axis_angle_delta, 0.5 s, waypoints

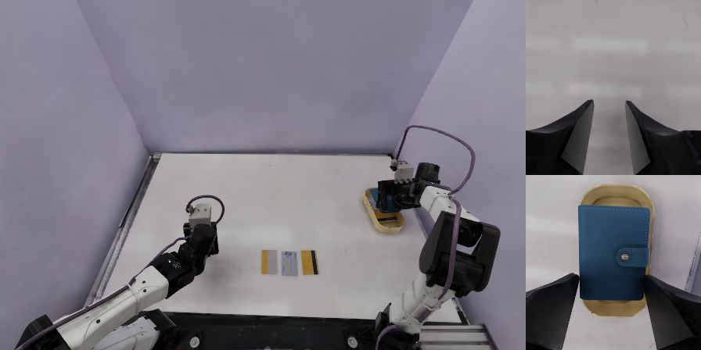R 413 -433 93, 62 9 -78, 12 -99 -2, 75. L 270 210 114, 85 7 -52, 7 -100 -2, 41. Camera -121 20 857, 66 1 -75, 0 -100 -1

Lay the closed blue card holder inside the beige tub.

right position: 0.1 -0.2 -0.9; rotation: -0.09 0.98 -0.17 1.6; gripper: 6.0
left position: 0.0 0.0 0.0; gripper: 4.2
